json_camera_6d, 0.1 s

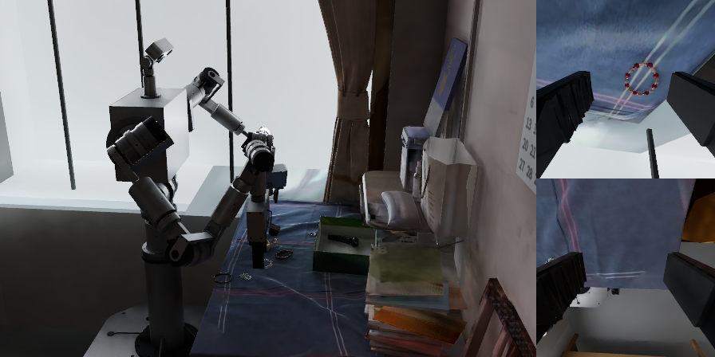R -22 205 1507, 2 93 38, -9 38 -92, 72. L -9 84 2255, -6 74 67, -97 11 -21, 68. Camera 921, 0 -94 -34
{"right": {"position": [-0.022, 0.205, 1.507], "rotation": [0.996, 0.011, -0.088, -0.086, 0.377, -0.922], "gripper": 0.072}, "left": {"position": [-0.009, 0.084, 2.255], "rotation": [0.232, 0.660, -0.715, -0.971, 0.113, -0.211], "gripper": 0.068}}

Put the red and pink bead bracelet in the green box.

{"right": {"position": [-0.023, 0.205, 1.509], "rotation": [0.996, 0.012, -0.088, -0.086, 0.378, -0.922], "gripper": 0.072}, "left": {"position": [-0.034, 0.096, 2.290], "rotation": [0.165, 0.724, -0.670, -0.983, 0.064, -0.174], "gripper": 0.069}}
